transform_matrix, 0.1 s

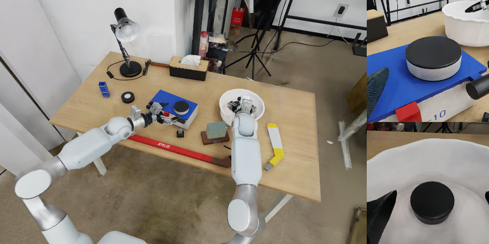R 870 -256 92, 88 5 -48, 6 -100 0, 94. L 701 56 126, 77 -58 -26, -60 -80 0, 99. Camera 30 -184 952, 58 17 -79, 28 -96 0
right matrix: 0.479 0.057 0.876 0.870 0.031 -0.998 0.048 -0.256 0.877 0.004 -0.480 0.092; gripper: 0.094
left matrix: 0.210 -0.603 0.769 0.701 -0.156 -0.798 -0.583 0.056 0.965 0.002 -0.262 0.126; gripper: 0.099

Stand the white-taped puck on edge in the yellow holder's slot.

right matrix: 0.439 0.092 0.894 0.842 0.042 -0.996 0.082 -0.248 0.897 0.002 -0.441 0.111; gripper: 0.096
left matrix: 0.208 -0.601 0.772 0.719 -0.156 -0.799 -0.580 0.045 0.966 0.000 -0.260 0.116
